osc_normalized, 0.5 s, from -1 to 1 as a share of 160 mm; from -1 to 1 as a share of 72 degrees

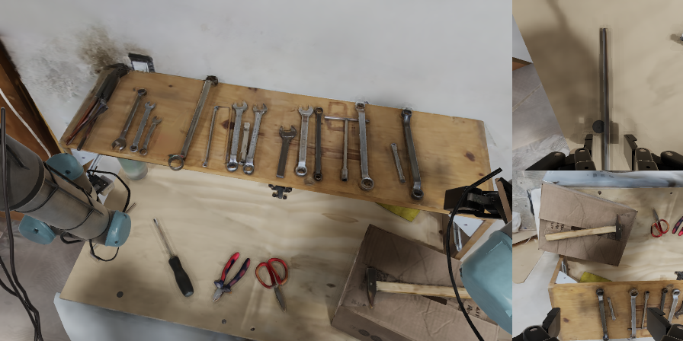R 371 -364 554, 45 2 -89, 1 100 2, 87. L 458 436 25, 0 0 -100, -36 -93 0, 37. Camera -7 -104 1085, 58 12 -80, 21 -98 0

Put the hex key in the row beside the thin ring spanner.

[0.000, 0.000, 0.000, 0.000, 0.000, 0.000, -1.00, 0.003, -0.003, -0.013, 0.000, 0.002, 0.001, 1.00]
